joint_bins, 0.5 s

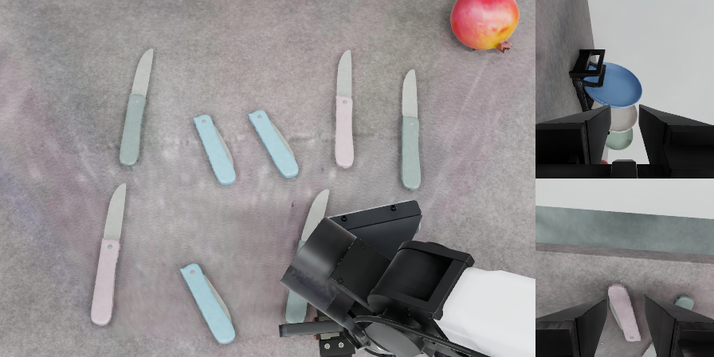R joints 54 83 42 -44 8 50, 153 -124 34, 17 -2 -98, -7 100 -3, 34. L joints 17 98 14 84 38 91, 364 297 141, 93 -37 -1, 1 0 100, 26. Camera 2 -15 723, 41 -2 -91, -1 -100 2

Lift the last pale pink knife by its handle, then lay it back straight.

122 121 118 133 126 116 97 128 128 128 128 128 128 72
